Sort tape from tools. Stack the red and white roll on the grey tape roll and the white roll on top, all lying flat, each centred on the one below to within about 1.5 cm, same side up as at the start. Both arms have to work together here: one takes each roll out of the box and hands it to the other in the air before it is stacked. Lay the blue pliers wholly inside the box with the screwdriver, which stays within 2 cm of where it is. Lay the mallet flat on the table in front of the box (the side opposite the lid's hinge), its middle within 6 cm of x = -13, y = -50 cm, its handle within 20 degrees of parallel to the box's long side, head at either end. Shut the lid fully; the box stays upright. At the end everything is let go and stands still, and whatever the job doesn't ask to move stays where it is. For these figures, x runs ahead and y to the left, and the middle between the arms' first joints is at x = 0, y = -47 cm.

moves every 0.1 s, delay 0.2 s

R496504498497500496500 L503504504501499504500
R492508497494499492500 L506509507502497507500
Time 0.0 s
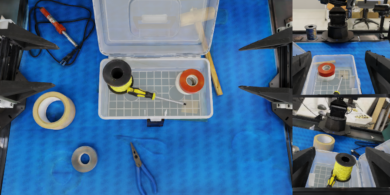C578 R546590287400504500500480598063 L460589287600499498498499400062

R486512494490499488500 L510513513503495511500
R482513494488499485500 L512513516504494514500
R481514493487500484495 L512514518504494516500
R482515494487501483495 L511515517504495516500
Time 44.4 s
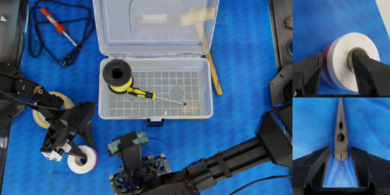C578 R496663239491597522593501537024 L460652248544568441464453419034

R500500500500500500479
R500500500500500500479
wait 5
R502487504501497500490 L502490503
R503474508501494500490 L503481506
R504454513501490500490 L505469508501495501500
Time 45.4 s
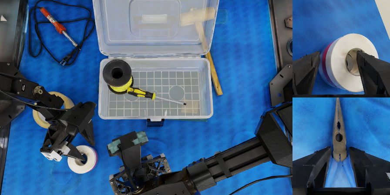C578 R496663239491597522593500537022 L460652247544568441464453419040

R503435516501488501490 L505464510501491503500
R504430519501486501490 L504460511502487504500
R505432520501485501490 L503460513504485506500
R508448524501484501490 L504466523505483506500
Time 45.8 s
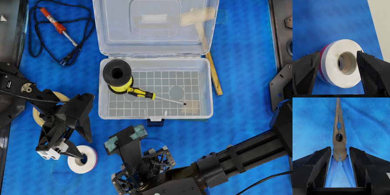C578 R498651244491597523587497548022 L461642250545570444476449417040

R510461527502483501490 L504473532505484506500
R506475519501489501490 L504484526504490503500
R506484520501488501490 L504487530504489504500
R509489524501485500490 L504487535503486506500
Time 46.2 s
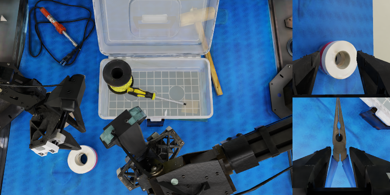C578 R501637252488597523576494564022 L461632257547576455500450414040

R507489521501487501490 L504488531503487504500
R507489525501487502490 L505488534503486504500
R509491526501484501490 L504487536502485506500
R507491521501487501490 L505488532502487504500
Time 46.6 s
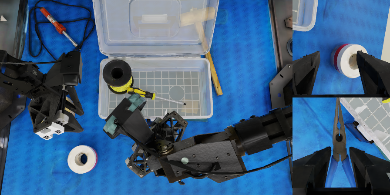C578 R504636260487596523565491576022 L461628267547581465518452414040

R507492524502487501490 L504488534502487505500
R509492526502484501490 L504486537502485506500
R507492521501487501490 L503488532502487505500
R507493523501487501490 L503488533502486505500
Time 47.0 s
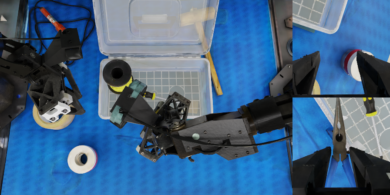C578 R508636268484596523549488586022 L462625277545585474536456418040

R509494526501484500490 L503488537502484507500
R507493521501487501490 L504490532502487506500
R508494523501487501490 L503491535502486506500
R509495525501484501490 L503489537502484507500
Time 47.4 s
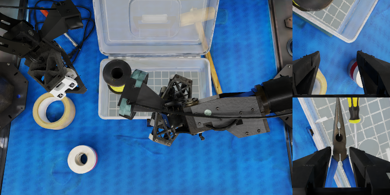C578 R511636277481596522532485593022 L462621288541589482554460426040

R507495520501487501490 L504491533502487506500
R508497523501488501490 L504491535502486507500
R509499525501485500490 L504490538502483508500
R506499518501489501490 L504492530502487506500
